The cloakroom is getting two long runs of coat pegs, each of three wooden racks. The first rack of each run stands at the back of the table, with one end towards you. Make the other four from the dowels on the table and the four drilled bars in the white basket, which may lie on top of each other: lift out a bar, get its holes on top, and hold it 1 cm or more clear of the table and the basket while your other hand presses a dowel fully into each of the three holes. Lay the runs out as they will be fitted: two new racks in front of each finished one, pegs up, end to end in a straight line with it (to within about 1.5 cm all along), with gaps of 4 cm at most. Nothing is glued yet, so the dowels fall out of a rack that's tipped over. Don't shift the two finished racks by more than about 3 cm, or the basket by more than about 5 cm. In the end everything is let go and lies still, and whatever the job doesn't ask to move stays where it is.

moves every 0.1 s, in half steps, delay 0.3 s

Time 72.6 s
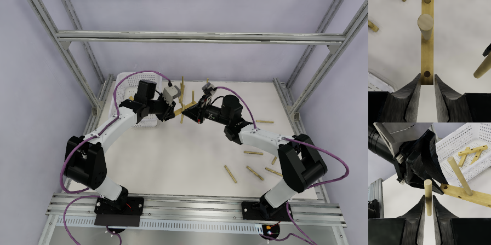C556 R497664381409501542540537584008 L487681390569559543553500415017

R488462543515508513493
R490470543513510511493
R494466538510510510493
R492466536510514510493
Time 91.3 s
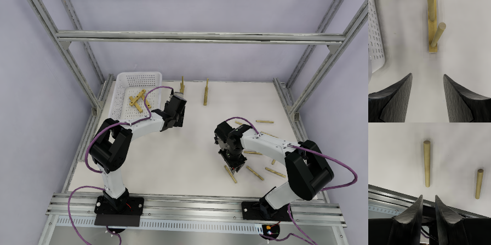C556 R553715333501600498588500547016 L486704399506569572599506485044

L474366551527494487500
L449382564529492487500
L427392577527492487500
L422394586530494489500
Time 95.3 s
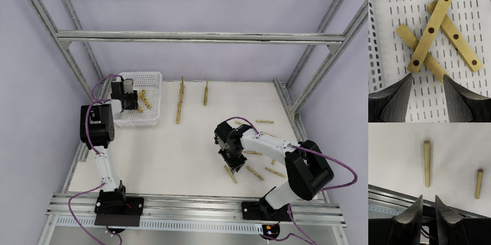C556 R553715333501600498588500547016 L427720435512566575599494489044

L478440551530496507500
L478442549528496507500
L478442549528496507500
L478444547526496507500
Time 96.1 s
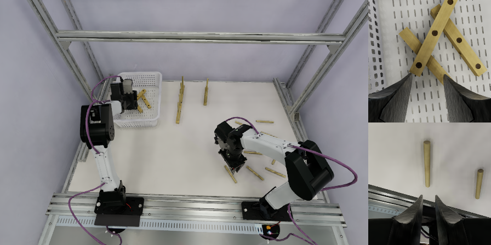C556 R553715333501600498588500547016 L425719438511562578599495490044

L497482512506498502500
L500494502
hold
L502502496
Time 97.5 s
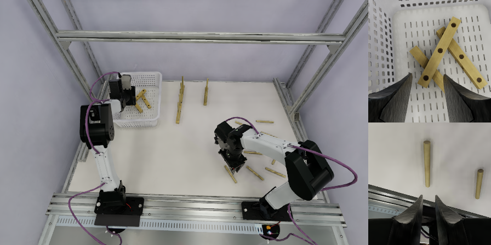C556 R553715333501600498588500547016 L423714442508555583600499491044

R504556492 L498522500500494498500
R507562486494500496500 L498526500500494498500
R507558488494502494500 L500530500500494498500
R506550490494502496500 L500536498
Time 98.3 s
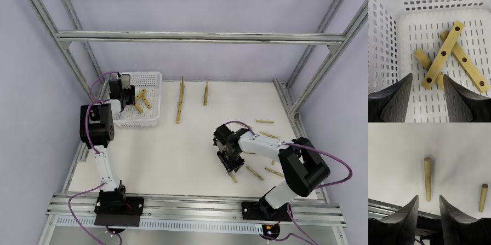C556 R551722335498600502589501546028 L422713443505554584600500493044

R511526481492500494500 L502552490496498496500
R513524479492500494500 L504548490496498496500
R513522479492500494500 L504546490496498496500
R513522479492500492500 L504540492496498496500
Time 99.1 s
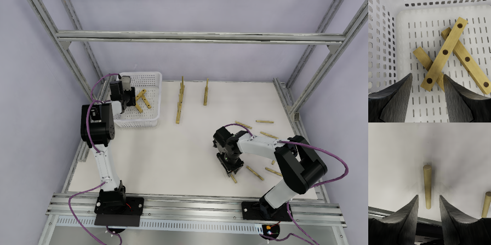C556 R552726333500600499589500546028 L422716443505554584600500494044

L504524494
L502506498
hold
hold
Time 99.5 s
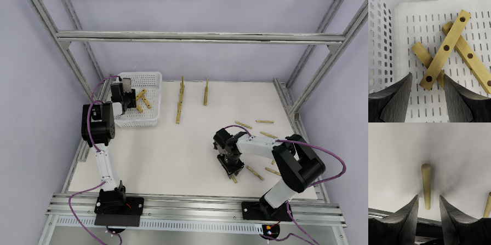C556 R553727333501600498589500546028 L422721442505556583600498495044

R498498502500500500472 L500498500500500500460
R498498502500500500472 L500498500500500500460
R498498502502500500483 L500498500500500500469
R498498504502500500493 L500498500500500500483
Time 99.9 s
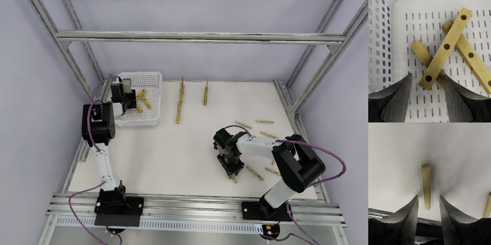C556 R553727333501600498589500546018 L422721442505556583600498495032

R498498504502500500493 L500498500500500500483
R498498502502500500493 L500498500500500500483
hold
R498498502
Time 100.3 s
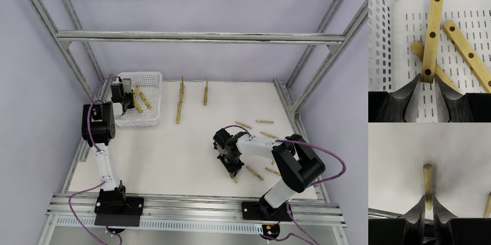C556 R553727332501600498589500546008 L422721442505556583600498495018

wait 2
R500482504 L500486500
R500466504 L500472500
R496430508504500506493 L500436500
R496398510508498510493 L500400500
R493382516517498521493 L500356500
R491384520521496531493 L500316508508500502490
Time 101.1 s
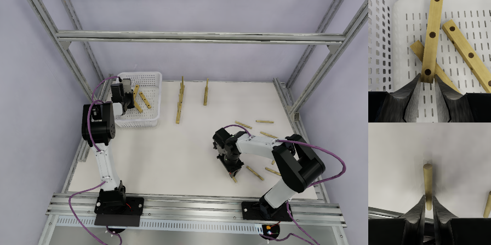C556 R552725333500600499589500546008 L422721442505556583600498495018

R498426508513496523493 L499338512510500502490
R496436510513494527493 L500342506508502502490
R491438516515492531493 L500356496
R483424529524490541493 L525366471498510500490
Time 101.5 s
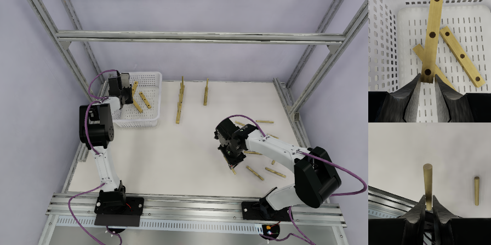C556 R550709337490599510589504545008 L422708442505558581600498495018

R476408539534490548493 L548358452502520500490
R472412537534488546493 L569382433504530500490
R470422537532488543493 L585404430506538502490
R470428537530488539493 L589436432506542502490
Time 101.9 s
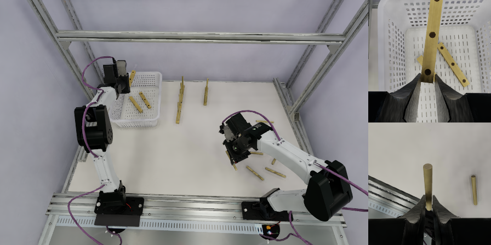C556 R550701339477596518588513546008 L423691443506557582600498495018

R470430539530488537493 L589470426502544502490
R470426541532488539493 L587486424500544502490
R470422543534488538493 L585482426502542502490
R468420548536488540493 L585474428504542502490
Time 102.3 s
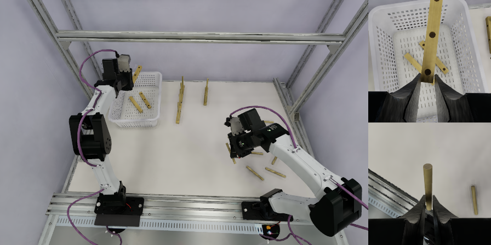C556 R547691343459587529584523549008 L435678433519555581598497479018

R466420550536488540493 L587468430508544502490
R466418552538488540493 L585472430508544502490
R465420556540488538493 L585482428508544502490
R463418560540490538493 L583488426506544502490
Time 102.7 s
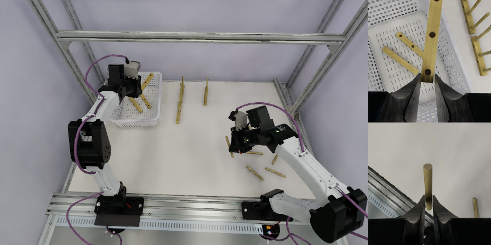C556 R545684348447576537580531552008 L447679423532557576593497463018

R461420562540490540493 L583490428506542502490
R459422568540492540493 L583488430508542500490
R457428574538492540493 L583490428508542500490
R455436574536492540493 L581490428508544500490
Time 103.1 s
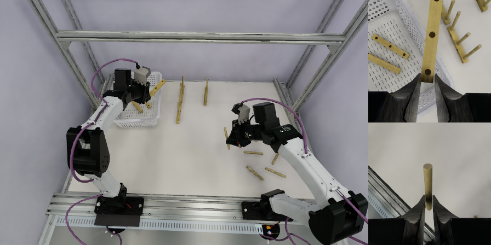C556 R541677353437564543575535557008 L457680415543557570586497449018

R454446580532492541493 L581488430508544500490
R454450584532492541493 L581488432510542498490
R456450582532492539493 L575490434508540498490
R456446584536494538493 L565492441508536498490
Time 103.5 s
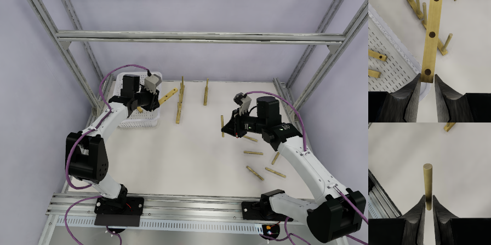C556 R535668364426544551567538564008 L470681404556557560575497434018

R456442584538494540493 L558486451510532498490
R462442578538494538493 L548486458510528498490
R458446578536494538493 L538482466510524496490
R455448576538496536493 L531478475510520496490
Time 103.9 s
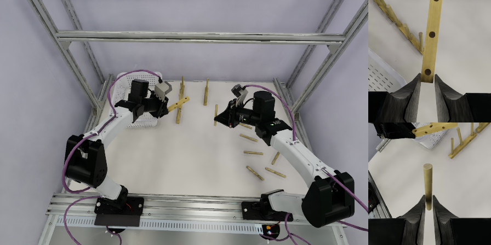C556 R530665374421529553561542567008 L480683396563557552565497424018

R459450568536496532493 L523478481510518496490
R453454566536498532493 L517478485510514496490
R449448566536500532493 L513478487510512496490
R460442554533502526493 L512478489510510496490
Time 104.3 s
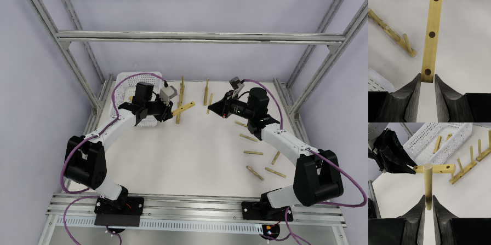C556 R524663387418512556555544571008 L484684392567558547559497420018

R464444552531506523493 L512476491510510496490
R472444547531508519493 L512474493510510496490
R474450547529508517493 L510476494510510496490
R480474539520508509493 L508478496510510496490
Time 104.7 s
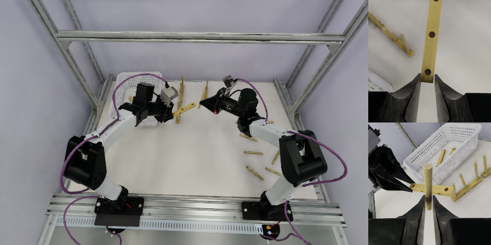C556 R516665396417499555549546574008 L485684391567558546558497419018

R491486526514510503493 L508484498506508496490
R499488518512510501493 L504494498
R501484516512508499493
R501490516510508498493 L498504500
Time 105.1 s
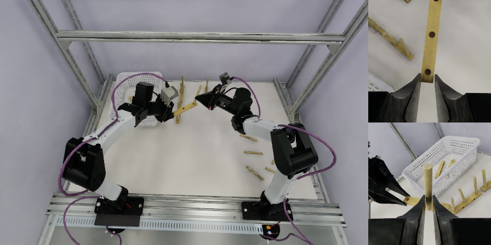C556 R512665401418494557549544575008 L486681390570554546555500416018

R501496514508508496493 L498504502
R499502514508508494493 L496504502
R499504514508506492493 L498504502
R501500514508506494493 L498504502
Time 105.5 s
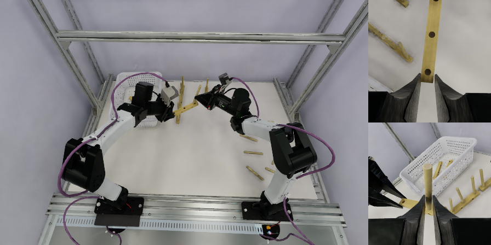C556 R512665402420494560552545573008 L487681390572554545553500415018

R503496512510504496493 L500504500
R503490512512504497493 L498504502
R500488510512502497493 L500504502
R500488510512502497493 L498504502
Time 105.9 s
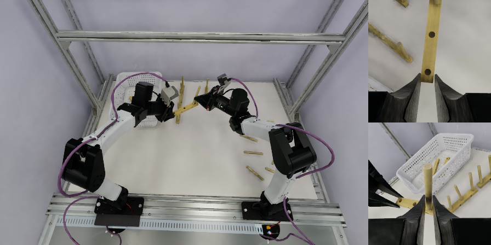C556 R511667403421497561554545571008 L487681390572554545553500415018

R500488510512502497493
R500488508510502498493
R500488506508502500493
R500488502508500500493
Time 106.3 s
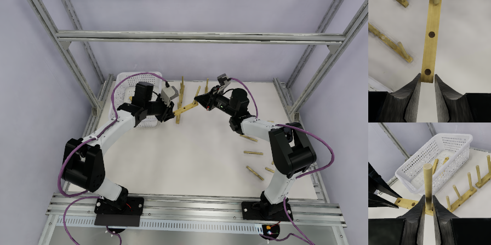C556 R511667403421497562554544572008 L487681390572554545553499415018

R500490502
R500492500
R500494500
hold
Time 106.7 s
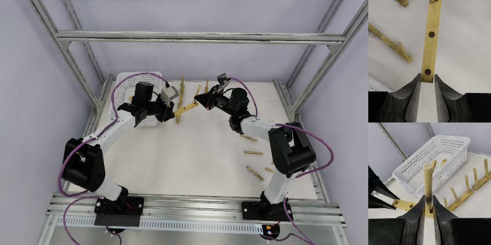C556 R512667404422496562556541573008 L487681390571554545553499415018

hold
hold
hold
hold
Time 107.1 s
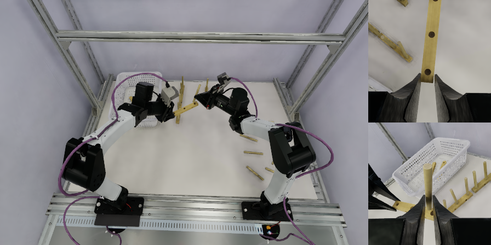C556 R512666404422495562555540573008 L487681390571554545553499415018

L500498500500496502490
L500498500498494504490
L498496500496488508490
L496496500492484510490
L498496500492484510490
L496500502492484508490
L494504502494486506490
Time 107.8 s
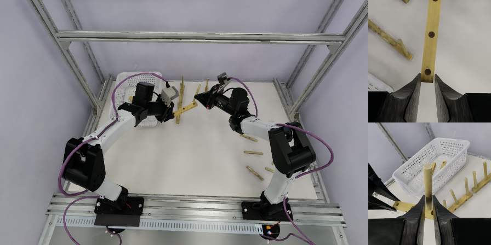C556 R512666404422495562555540573008 L487681390569557546556499417018

L494506500496490504490
L496502502498494502490
hold
hold
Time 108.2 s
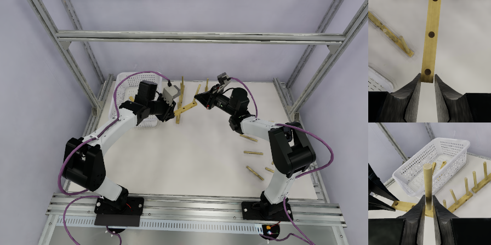C556 R512666404422495562555540573008 L486681389564560547560499420018

hold
hold
hold
hold
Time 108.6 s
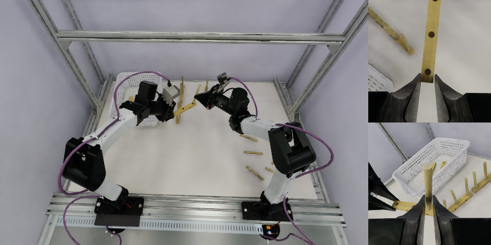C556 R512666404422495562555540573008 L486681390563561548561499421018

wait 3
R498506500498504498493
R494510502496506498493
R494516504494510496493
R490522504492512494493
R490520502494510494493
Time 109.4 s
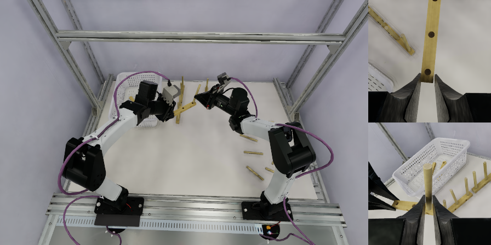C556 R512666404422495562556540573008 L486681390563561548561499421018

R492522504494512492493
R496522506496512492493
R498524506496512490493
R496522504496510490493
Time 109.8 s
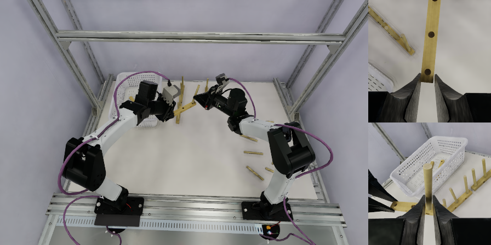C556 R510667405424498565559541570008 L486681390563561548561499421018

R498520502498506492493
R498514500500504494493
R498510500500504494493
R498508500502502494493
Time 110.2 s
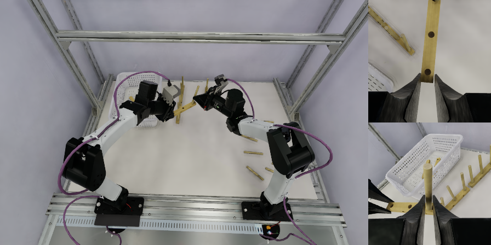C556 R510669405427501568562542566008 L486681390563561548561499421018

R498508498502502494493
R496506498
R496506498
R498506498
